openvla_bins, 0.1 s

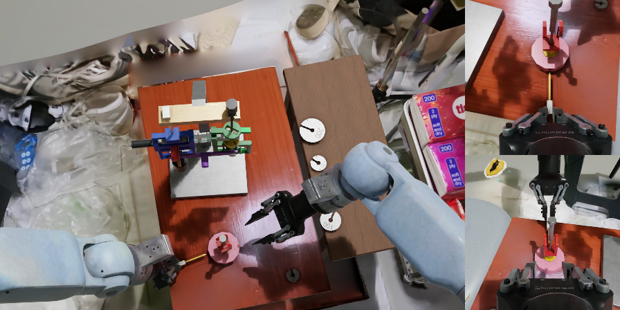R 41 158 1269, -67 45 59, -35 -89 27, 40. L -114 231 1326, 33 16 93, 36 89 -28, 8. Camera 1352, 0 -30 -95

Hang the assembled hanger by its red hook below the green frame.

125 128 131 129 128 126 100 128 128 128 128 128 128 0
